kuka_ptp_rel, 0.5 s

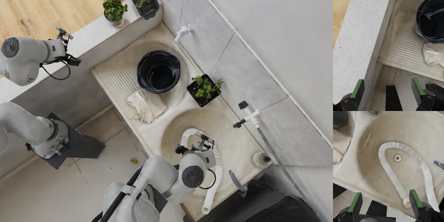R joints -2 -53 -16 -162 -5 125 -16, 333 -384 315, 27 8 -96, 13 -99 -4, 85. L joints 2 -52 2 -162 -1 134 6, 380 323 353, 42 -2 -91, 0 -100 2, 86. Camera 234 -316 1413, 17 12 -98, 57 -82 0

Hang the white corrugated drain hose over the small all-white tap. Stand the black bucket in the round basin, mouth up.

R: PTP_REL {A1 3.25, A2 13.45, A3 -6.53, A4 2.21, A5 -0.96, A6 0.41, A7 -10.08}
R: GRIP(78.5)
L: PTP_REL {A1 -3.37, A2 13.93, A3 -3.04, A4 4.11, A5 -3.32, A6 6.20, A7 -3.87}
L: GRIP(80.7)
